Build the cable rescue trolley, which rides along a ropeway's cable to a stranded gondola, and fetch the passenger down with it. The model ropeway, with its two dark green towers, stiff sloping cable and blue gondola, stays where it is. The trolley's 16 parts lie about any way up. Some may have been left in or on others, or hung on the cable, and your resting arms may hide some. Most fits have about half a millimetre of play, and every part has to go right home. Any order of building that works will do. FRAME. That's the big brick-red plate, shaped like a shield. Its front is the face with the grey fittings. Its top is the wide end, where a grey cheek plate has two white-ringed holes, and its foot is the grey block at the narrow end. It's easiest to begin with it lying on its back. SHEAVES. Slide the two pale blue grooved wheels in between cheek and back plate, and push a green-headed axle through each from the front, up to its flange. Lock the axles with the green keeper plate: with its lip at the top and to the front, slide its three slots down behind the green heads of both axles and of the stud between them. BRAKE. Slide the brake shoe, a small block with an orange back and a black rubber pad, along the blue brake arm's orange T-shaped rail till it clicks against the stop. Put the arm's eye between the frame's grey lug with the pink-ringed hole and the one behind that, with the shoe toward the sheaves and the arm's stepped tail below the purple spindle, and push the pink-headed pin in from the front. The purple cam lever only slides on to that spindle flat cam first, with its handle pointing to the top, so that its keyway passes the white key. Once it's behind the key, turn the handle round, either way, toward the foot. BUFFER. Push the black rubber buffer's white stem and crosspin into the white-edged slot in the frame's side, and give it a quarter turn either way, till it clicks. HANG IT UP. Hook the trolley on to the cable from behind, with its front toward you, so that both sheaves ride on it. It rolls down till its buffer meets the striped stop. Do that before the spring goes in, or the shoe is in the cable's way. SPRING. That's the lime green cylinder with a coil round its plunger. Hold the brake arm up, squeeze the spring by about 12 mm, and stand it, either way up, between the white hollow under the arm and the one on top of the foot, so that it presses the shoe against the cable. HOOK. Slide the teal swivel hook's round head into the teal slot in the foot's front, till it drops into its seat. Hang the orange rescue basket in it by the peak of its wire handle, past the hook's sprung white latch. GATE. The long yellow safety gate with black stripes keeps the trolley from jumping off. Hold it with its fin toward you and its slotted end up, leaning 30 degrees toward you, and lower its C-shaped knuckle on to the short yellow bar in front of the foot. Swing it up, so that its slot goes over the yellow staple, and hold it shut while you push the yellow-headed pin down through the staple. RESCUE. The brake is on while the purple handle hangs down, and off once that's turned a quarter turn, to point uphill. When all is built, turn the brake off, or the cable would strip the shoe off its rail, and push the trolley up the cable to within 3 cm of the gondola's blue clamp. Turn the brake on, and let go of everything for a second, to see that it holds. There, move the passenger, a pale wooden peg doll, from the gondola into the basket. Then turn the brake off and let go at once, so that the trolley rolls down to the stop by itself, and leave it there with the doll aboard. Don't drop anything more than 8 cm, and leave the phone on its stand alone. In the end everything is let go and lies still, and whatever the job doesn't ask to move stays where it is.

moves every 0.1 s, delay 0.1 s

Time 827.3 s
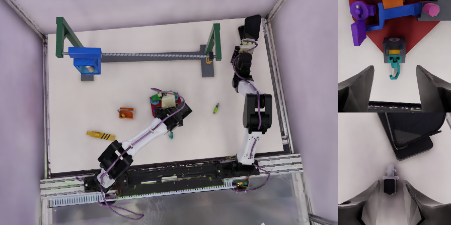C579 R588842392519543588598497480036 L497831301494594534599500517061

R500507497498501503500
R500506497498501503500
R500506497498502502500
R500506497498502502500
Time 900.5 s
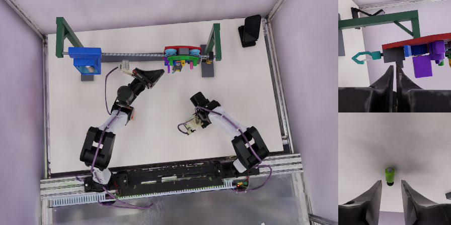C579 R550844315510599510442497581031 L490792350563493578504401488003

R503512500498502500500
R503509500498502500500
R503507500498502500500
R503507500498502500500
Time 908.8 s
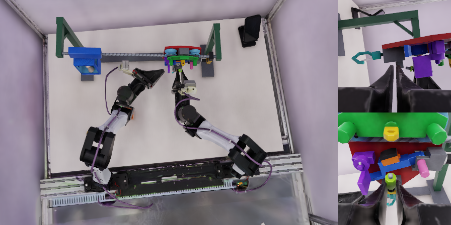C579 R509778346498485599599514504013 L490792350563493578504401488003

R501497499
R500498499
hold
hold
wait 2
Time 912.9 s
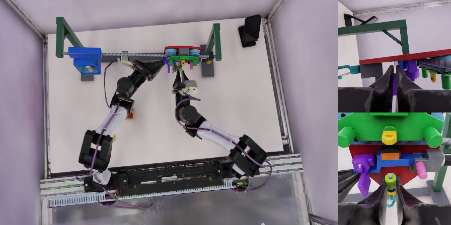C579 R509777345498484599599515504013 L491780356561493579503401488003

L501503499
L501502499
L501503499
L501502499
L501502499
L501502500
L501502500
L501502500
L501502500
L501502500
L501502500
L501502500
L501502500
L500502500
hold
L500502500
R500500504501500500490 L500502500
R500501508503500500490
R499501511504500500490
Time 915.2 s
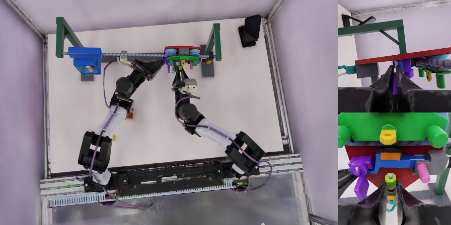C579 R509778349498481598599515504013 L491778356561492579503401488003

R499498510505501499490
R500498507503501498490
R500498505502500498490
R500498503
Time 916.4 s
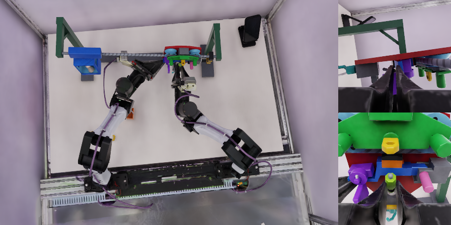C579 R508777351498477597599514505013 L491778356562492578503401488003

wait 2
R500503501
R499505502
R499507502
R499508503
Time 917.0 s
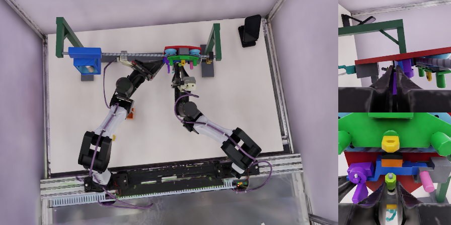C579 R508778352498477597599514505013 L491778356562492578503401488003

R499507502
R500507502499500500490
R499506501
R499506501
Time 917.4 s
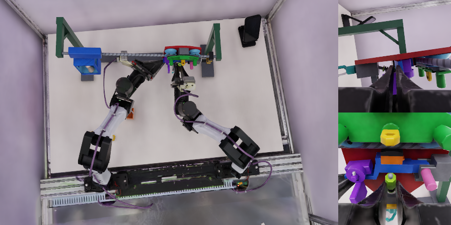C579 R508779352499477597599514505013 L491778356562492578503401488003

R499505500
R499505500
R500504500
R500504500
R500504500
R500504500
R500504500
R500504500
R500503500
R500503500
R500502500
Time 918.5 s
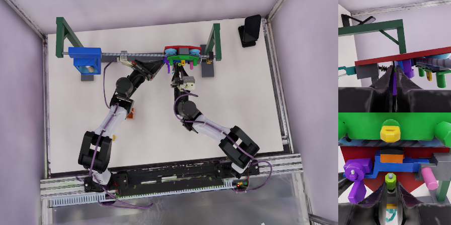C579 R508780353499478597599513505013 L491778356562492578503401488003

hold
hold
R500502500
hold
hold
R500502500
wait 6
R499505500498500499490
R499508501497500498490
R499511501495500497490
R499513502494500496490
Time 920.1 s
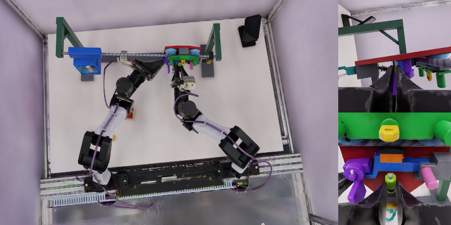C579 R508780353499478598599514505013 L491779356562492578503401488003

R499515502493500495490
R499515502492500495490
R499516502491500495490
R499517502491500494490
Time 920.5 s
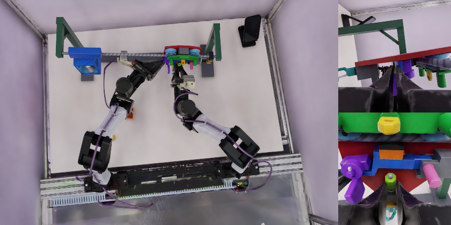C579 R508782353498481598599514505013 L491779356562492578503401488003

R499519501491500493490
R499521501490500493490
R499520501491500493490
R500518500492501493490
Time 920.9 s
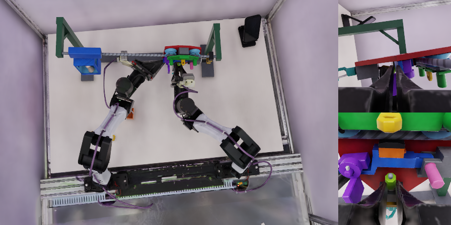C579 R508783354497485599599513505013 L491779356562492578503401488003

R500517500493501493490
R500517499494501493490
R501517500494501494490
R501517500494501494490
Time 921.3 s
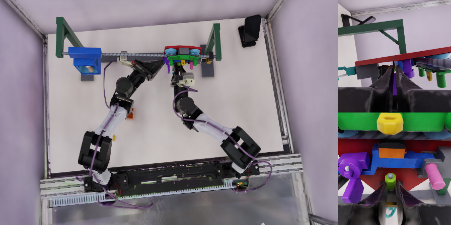C579 R508783354497486599599513505013 L491779356562492578503401488003

R501517500494501494490
R500517499494501494490
R500517500491500494490
R500517500488500494490
R501518501485499493490
R500518500483498493490
R499520499482498493490
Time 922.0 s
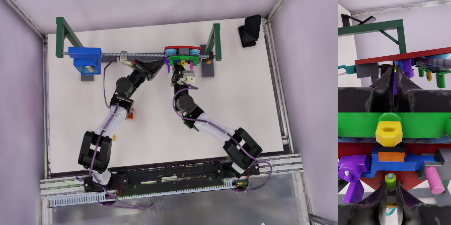C579 R508782355497492600599513504013 L491779356562492578503401488003

R498521499482497493490
R498522498482497494490
R498522498482497494490
R498521497483496494490
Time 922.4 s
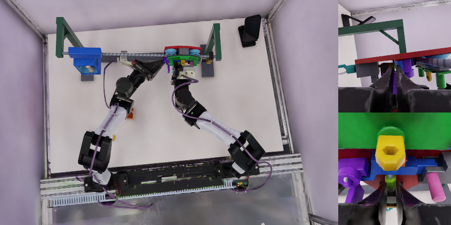C579 R507783356496503600599513504013 L491779356562492578503401488003

R498520496483496494490
R498521495483495494490
R498520495482495495490
R498520494485496495490
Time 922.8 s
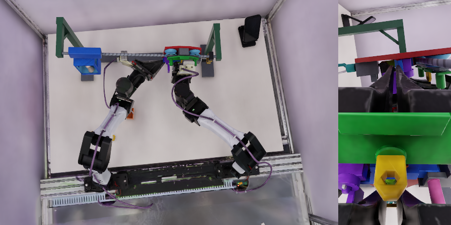C579 R507783357494512599599513504013 L491779356562492578503401488003

R498520493488496495490
R499521492491497495490
R499519493493498495490
R500518494493498495490
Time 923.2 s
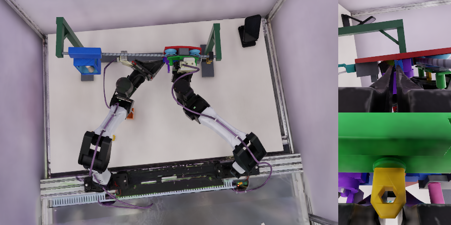C579 R507784357493518598599513504013 L491779356562492578503401488003

R500518494494498494490
R500518494494498494490
R500518494494498494490
R500514495495498495490
R500511495496498496490
R500507496497498497490
R500503496498498498490
R500501497499499498490
R501499497499499499490
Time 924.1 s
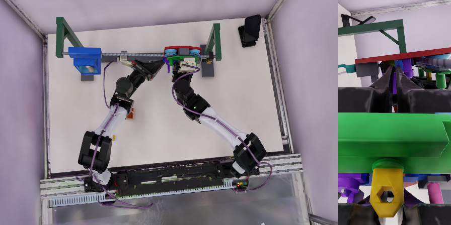C579 R507783357493518598599514505013 L491779356562492578503401488003

R501497498500499499490
R501494498501499500490
R500495498
R500497498
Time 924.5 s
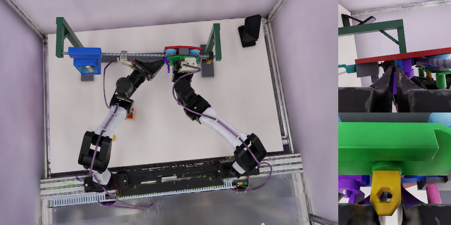C579 R508782357493517598599515505013 L491779356562492578503401488003

R499498498
R499499498
R499499498
R499498498
R499499498
R499499498
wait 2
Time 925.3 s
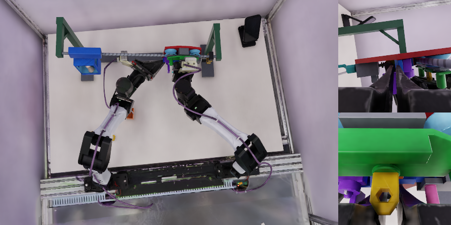C579 R508781357492517598599515505013 L491779356562492578503401488003

hold
R500500499500500499514
R500500499500500499512
R500500499500500500511
R501495501
R501492502503502502500
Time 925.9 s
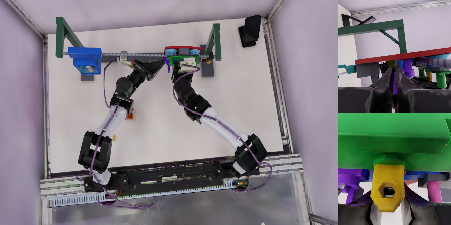C579 R507783356491520598599512507024 L491779356562492578503401488003

R501491502503502503500
R501491502503502503500
R501491502503502503500
R501491494503502502500 L496504496501500501500
R501491485502501502500 L493508493502500502500
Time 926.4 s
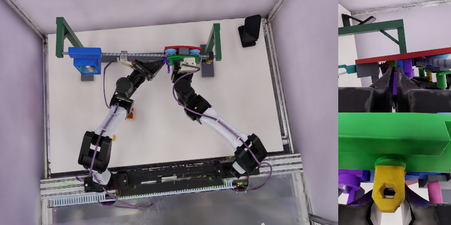C579 R507783356491519598599513507024 L491779356562492578503401488003

R501492480 L484509481
R503490479 L477501473504500501500
R505489483502502502500 L474489469506500500500
R506493486 L478472471510501499500
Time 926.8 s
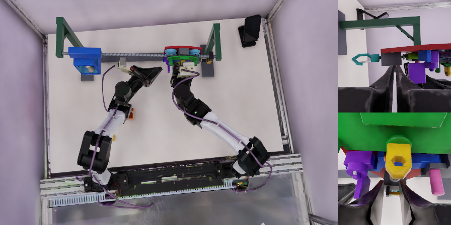C579 R506781351490518598599513508024 L487791351561501579506400497003

R505496485 L487462479513501499500
R505496484 L494466487512502499500
R505494483 L498475492509501499500
R506494484 L498480494508501500500
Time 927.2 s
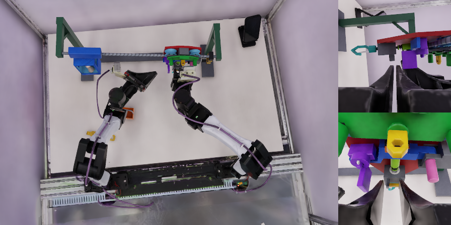C579 R507781347490517598599513508024 L483787346561498579505400493003

R506495486 L498481495507501500500
R506499487 L498480495507501500500
R505501488 L498481495507500500500
R504502488 L498483497506500499500
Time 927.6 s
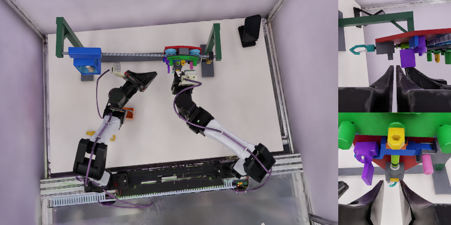C579 R507778343490515598599514508024 L483785346562496579505401491003

R504502489 L499490498504500500500
R505502492
R505502495 L500504501
R505503497 L500505501
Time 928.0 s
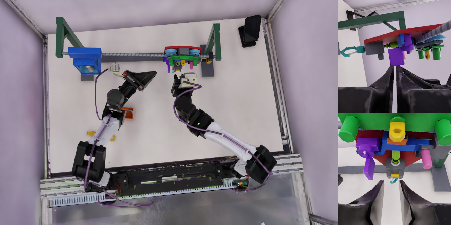C579 R507778341490515598599514508024 L482781345562491578505401485003

R504503497 L500504501
R504503497 L500504501
R504502497 L500504501
R502502498 L500504501
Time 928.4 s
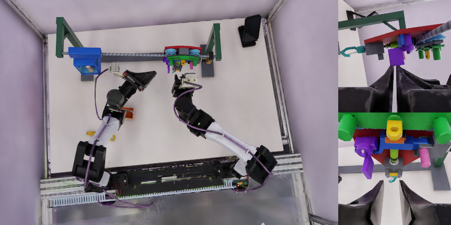C579 R508778341491516598599514507024 L482781345562491578505401485003

L500504501
L500504501
L500504501
L500504501
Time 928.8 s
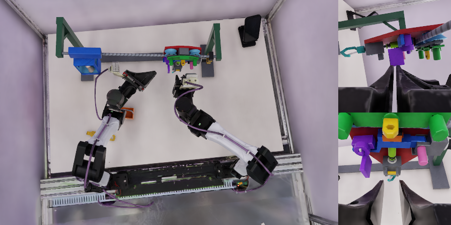C579 R509779340492517598599514506024 L482781345562491578505401485003

L500504501
L500504501
L500504501
L500503501
L500503501
L501502500
L501502500
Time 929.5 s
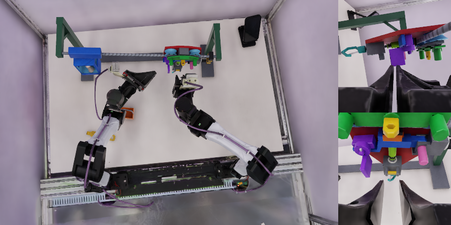C579 R509779340492517598599514506024 L482781345562492578505401486003

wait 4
R502502497498499505505 L496510489499499505525
R503505493496498511505 L492520478499498511525
R504506491496497514500 L490523472499497515518
R504504488495496517500 L488513467502496517500
